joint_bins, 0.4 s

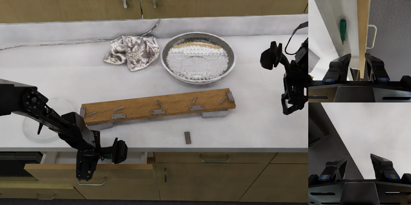R joints -19 27 17 0 46 -81, 375 -438 135, -1 0 -100, 87 -49 -1, 62. L joints -24 47 27 59 21 19, 352 209 -19, 19 25 -95, -97 19 -14, 39. Camera -6 -18 715, 61 -3 -79, -13 -99 -6

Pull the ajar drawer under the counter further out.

128 128 128 128 128 128 247 128 134 126 139 125 117 157
